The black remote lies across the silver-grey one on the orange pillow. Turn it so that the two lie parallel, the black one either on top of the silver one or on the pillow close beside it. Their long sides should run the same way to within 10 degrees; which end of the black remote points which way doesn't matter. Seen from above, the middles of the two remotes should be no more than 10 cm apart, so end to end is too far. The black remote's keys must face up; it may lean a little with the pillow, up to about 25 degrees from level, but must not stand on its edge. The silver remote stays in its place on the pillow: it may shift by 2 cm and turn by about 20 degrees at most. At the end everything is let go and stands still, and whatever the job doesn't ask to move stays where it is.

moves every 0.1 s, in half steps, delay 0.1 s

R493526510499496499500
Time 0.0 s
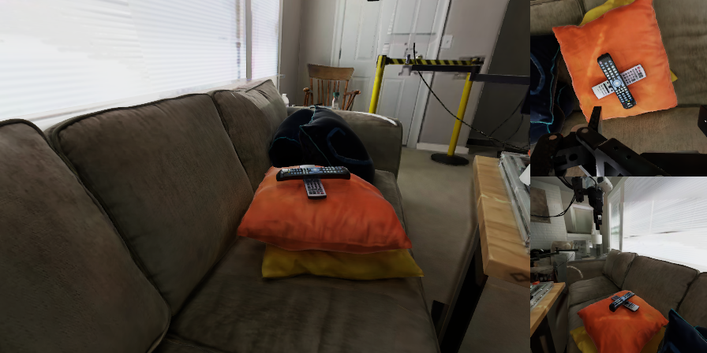C523 R552479412504599515457515411088e665398373

R486552523499490499500
R479576533499486499500
R475590543497482497500
R474594550497480497500
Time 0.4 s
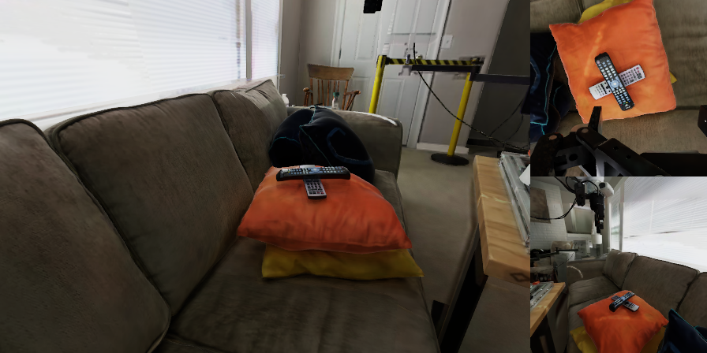C523 R551485414504599514460515410088e662398374

R478572543499484499500
R478570543499484499500
R477570542499482499500
R477578544499480499500
